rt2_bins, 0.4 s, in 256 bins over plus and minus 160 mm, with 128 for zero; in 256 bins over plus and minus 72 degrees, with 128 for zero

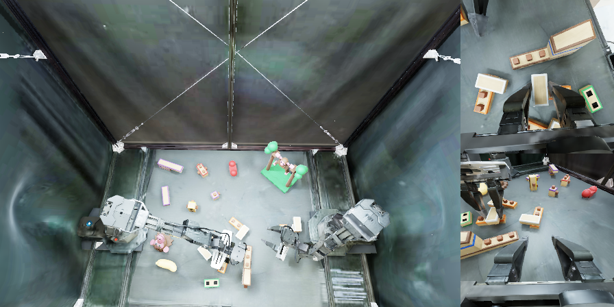R -25 -162 67, 39 84 -39, 91 -42 -1, 45. L -108 -17 51, -17 -47 -87, -94 33 0, 30. Camera -223 8 1241, 45 -1 -89, 1 -100 2

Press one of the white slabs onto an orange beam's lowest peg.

0 128 128 128 128 128 128 63 128 128 125 128 128 128 255
